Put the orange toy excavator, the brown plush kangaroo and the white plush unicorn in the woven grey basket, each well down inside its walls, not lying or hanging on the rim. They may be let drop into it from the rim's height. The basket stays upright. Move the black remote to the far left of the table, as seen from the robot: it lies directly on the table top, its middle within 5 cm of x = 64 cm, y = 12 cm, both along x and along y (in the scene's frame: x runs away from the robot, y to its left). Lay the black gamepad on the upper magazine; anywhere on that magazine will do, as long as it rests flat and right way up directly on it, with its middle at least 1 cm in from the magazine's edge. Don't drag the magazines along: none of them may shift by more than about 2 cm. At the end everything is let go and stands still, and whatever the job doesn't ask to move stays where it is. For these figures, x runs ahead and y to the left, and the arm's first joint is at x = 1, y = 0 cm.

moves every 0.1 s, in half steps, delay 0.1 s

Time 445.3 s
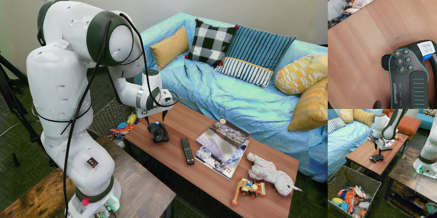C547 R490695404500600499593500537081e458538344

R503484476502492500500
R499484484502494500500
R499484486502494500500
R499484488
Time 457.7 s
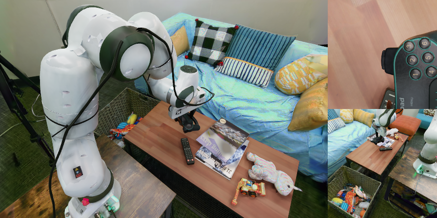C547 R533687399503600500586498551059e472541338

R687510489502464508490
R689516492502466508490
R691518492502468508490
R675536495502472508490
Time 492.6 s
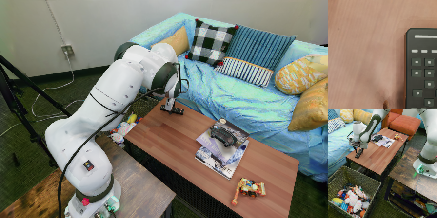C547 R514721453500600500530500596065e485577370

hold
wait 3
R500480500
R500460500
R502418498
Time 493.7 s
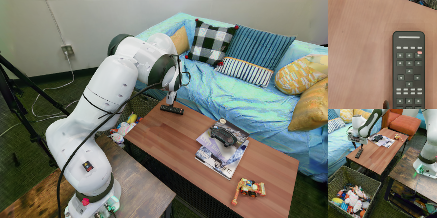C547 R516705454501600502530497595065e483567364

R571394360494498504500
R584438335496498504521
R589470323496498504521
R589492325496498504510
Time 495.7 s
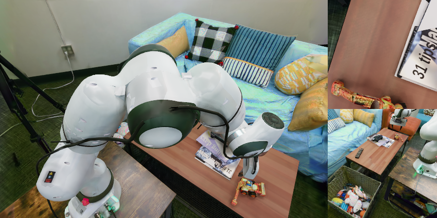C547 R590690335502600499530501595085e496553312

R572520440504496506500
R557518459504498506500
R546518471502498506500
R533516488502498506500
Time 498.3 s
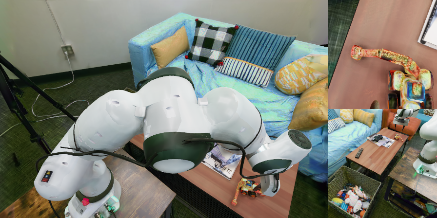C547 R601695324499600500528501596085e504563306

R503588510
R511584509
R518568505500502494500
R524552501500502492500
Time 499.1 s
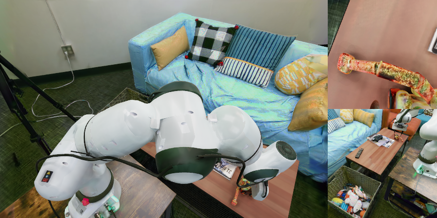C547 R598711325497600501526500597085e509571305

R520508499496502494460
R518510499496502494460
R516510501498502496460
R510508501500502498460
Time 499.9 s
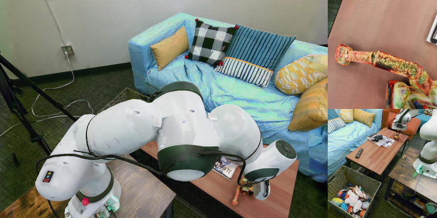C547 R601711325500600500526500596021e510572307

R498504500500500500480
R498504500
R498504500
R498504500
R498504500
R498504500
R498504500
R498504500
R498504500
R498504500
R498504500
R498504500
R498504500
R498504500
R498486500
R498466500
R498426502
R496386502
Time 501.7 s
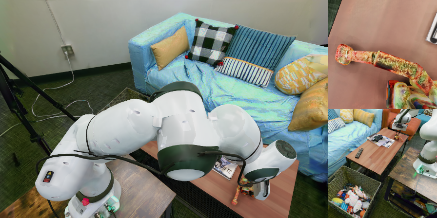C547 R601711325500600500527500596021e509571307

R475360520
R450346539
R401366574502502506490
R364392600502504508490
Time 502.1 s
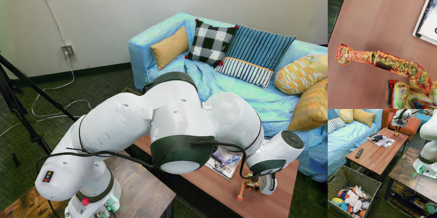C547 R603698328503600499526500596021e505564308

R334426620502504508490
R322448627500504506490
R322460629
R324466625498506502490
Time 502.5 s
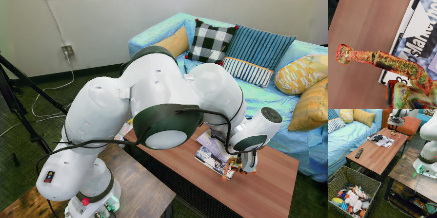C547 R585690348500600501527499596021e496553314

R330466622498506502490
R334464618498508500490
R341464614498508498490
R343466613498508498490
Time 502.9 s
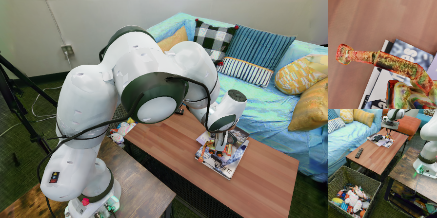C547 R563690370499600501529500596021e488547323

R345466613498508498490
R347468613498508498490
R351468611498508498490
R355470611498508498490
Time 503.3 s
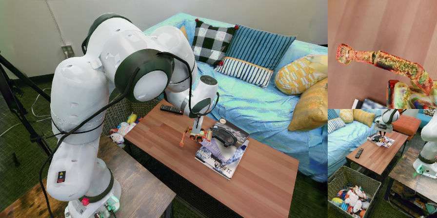C547 R541690391498600501532500595021e480543331

R357472609498508498490
R361474610496508496490
R365474610496508496490
R367476612496508496490
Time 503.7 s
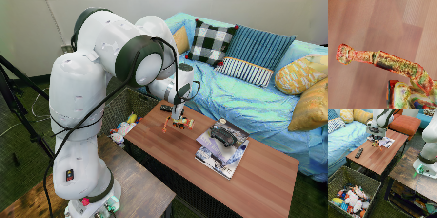C547 R518689411497600501536500593021e474543338

R373476616496508496490
R374478621496506496490
R374484622496506498490
R376488625494506500490
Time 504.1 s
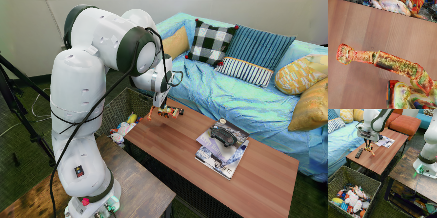C547 R497687431499600502539498592020e469544346

R378492625494506500490
R382492629494506500490
R384496631494506498490
R384500631494506498490
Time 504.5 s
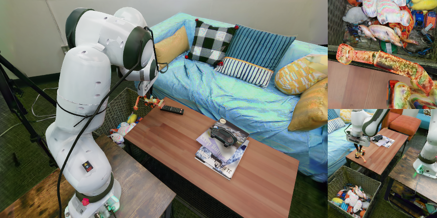C547 R476687451498600503541498591020e466549357

R388518631494506498490
R390534631494506498490
R400568622494506498490
R411596617494504496490
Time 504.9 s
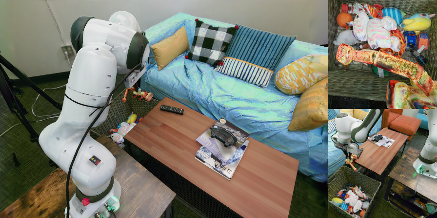C547 R456690470498600502543499590020e462559370

R430630598494504496490
R445650585494504496490
R466656566496504498490
R483650555
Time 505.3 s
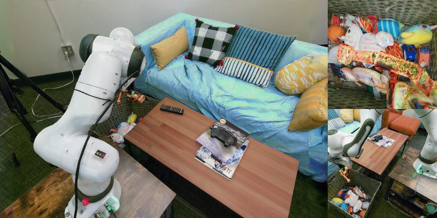C547 R442711482498600500545500589020e457578384

R495630546
R501612542
R504586538
R504568534
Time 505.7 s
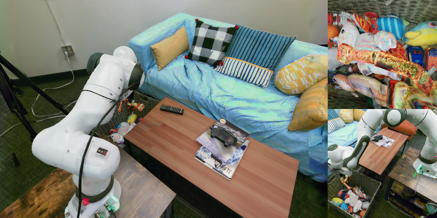C547 R439734485498600498545502589020e454598391

R506544532
R506526528
R506504526
R507488524
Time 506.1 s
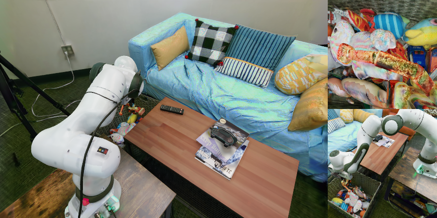C547 R439745486498600499546502589020e453608392

R507478522
R507476520
R505478512
R502486502
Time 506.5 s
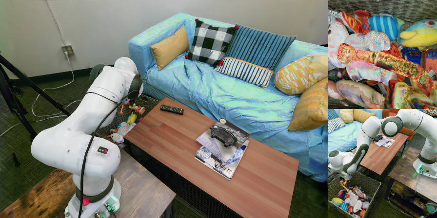C547 R440745489499600501547500588020e452610392

R500490494
R501494490
R503494490
R502494492
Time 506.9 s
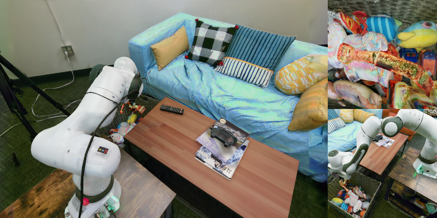C547 R440744490499600501546499589020e452610392

R500494494
R500494494
R498496496
R498498494
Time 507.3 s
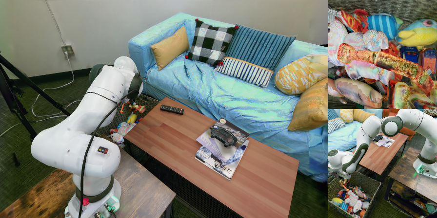C547 R440743489500600500546500589020e452609392

R498500494
R498502496
hold
hold
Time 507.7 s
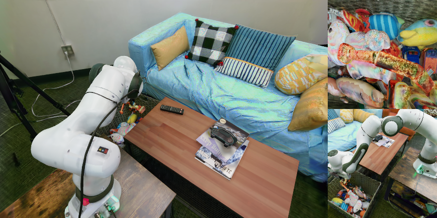C547 R440743489500600500545500589020e452609392

hold
hold
R502500502500500500535
R502500502500500500535
R500500502500500500527
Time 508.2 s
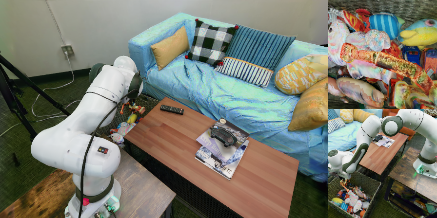C547 R440743489500600500545500589037e452609392

R500500500500500500507
hold
hold
hold
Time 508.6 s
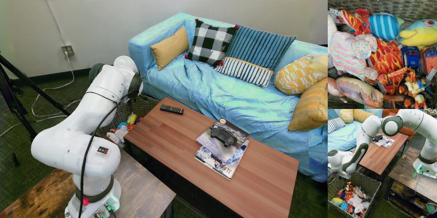C547 R440743489500600500545500589054e452609392

hold
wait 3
R500486500
R500468500
R500434500
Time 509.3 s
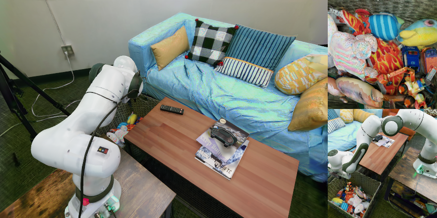C547 R440742489500600500545500589054e452608392

R500404498
R498376494
R497362488
R495366484
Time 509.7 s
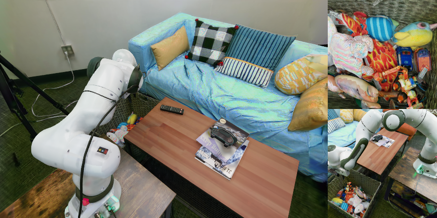C547 R441730491501600501545498589054e453599391

R493378480
R491400479
R491420479
R491442483
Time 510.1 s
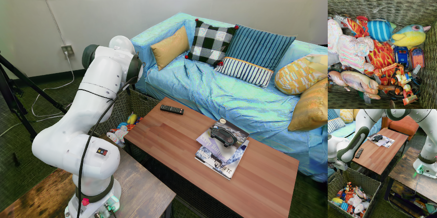C547 R441712491501600501545499589054e454586388

R491456487
R491474489
R490486493
R490492495
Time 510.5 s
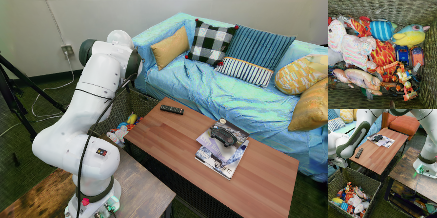C547 R441706489502600500545499589054e454581386

R490494497
R490494499
R492494500
R494494500
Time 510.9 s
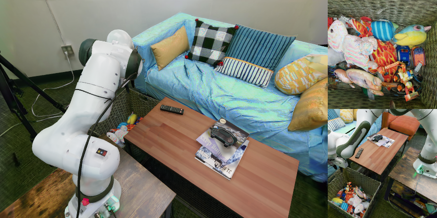C547 R441706489501600500545500589054e454580386

R496496500
hold
hold
hold
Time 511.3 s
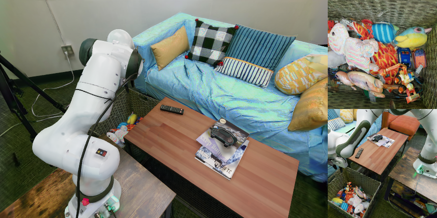C547 R440706489500600500546500589054e455580386

hold
hold
hold
hold
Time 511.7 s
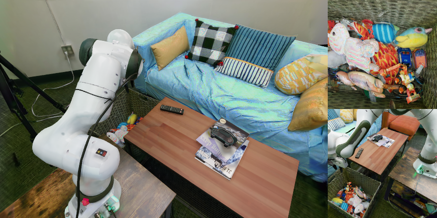C547 R440706489500600500545500589054e455580386

hold
hold
hold
hold
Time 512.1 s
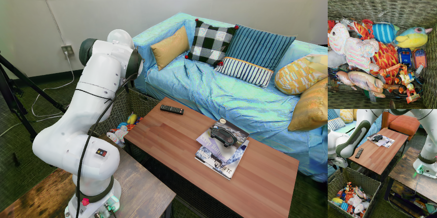C547 R440706489500600500545500589054e455580386

hold
hold
hold
hold
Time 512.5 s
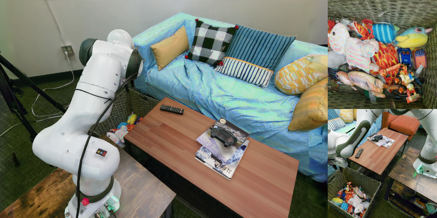C547 R440706489500600500545500589054e455580386

done
